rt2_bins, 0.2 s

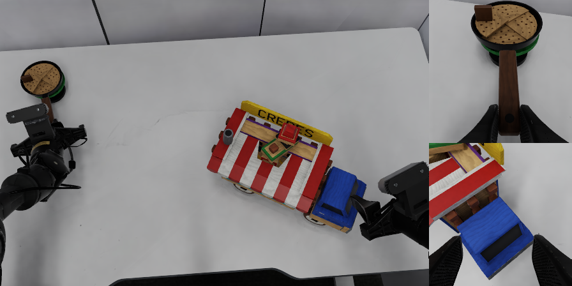R 233 -290 219, 63 30 -72, 40 -92 -3, 56. L 463 308 77, 76 22 -62, 27 -96 -1, 17. Camera 24 -13 940, 40 -2 -92, -6 -100 0

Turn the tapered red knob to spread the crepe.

0 126 128 124 128 125 128 109 128 127 128 128 128 128 255
